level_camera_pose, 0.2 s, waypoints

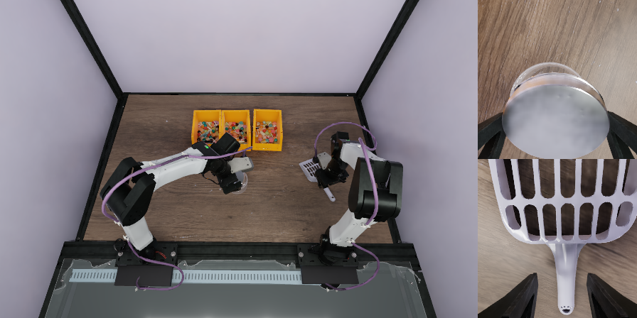R 338 925 428, -1 100 -2, 93 2 37, 43. L -17 873 425, 36 93 11, 33 -1 -94, 85. Camera 953, 0 86 50, 100 0 0
R585731357499600498593502537043 L496718356536593511533499406085

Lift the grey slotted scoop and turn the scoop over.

R585735358500600499592501540044 L498721358528595512536501407074
